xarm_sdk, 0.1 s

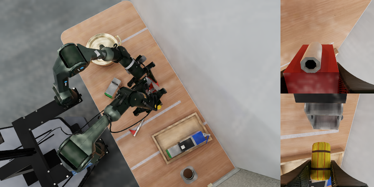R 347 -115 171, 44 -27 -86, 90 10 43, 26. L 386 1 75, 36 -76 -54, 89 10 45, 48. Camera 213 -201 1102, 10 18 -98, 87 -49 0
right.set_servo_cartesian([347.2, -114.7, 170.9, 153.3, 16.6, 88.4])
right.set_gripper_position(224)
left.set_servo_cartesian([386.3, 1.0, 75.0, 139.8, 45.4, 65.2])
left.set_gripper_position(406)

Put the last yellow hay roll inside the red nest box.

right.set_servo_cartesian([350.6, -113.6, 175.9, 152.2, 16.3, 88.3])
right.set_gripper_position(0)
left.set_servo_cartesian([385.8, 0.0, 75.0, 139.9, 45.5, 65.2])
left.set_gripper_position(27)
